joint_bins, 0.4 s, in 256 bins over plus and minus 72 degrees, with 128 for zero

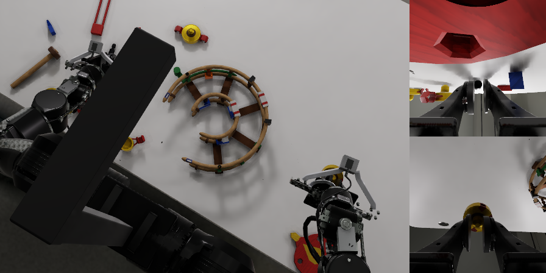R joints -3 68 -10 121 66 -20 -56, 276 -269 201, 57 6 -82, -11 99 -1, 16. L joints 4 -42 23 71 -52 13 3, 299 352 11, 75 21 -63, -27 96 1, 13. Camera 38 -107 1193, 18 11 -98, 53 -85 0

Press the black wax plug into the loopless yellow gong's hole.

132 128 129 130 131 126 124 0 130 124 126 135 126 131 131 0
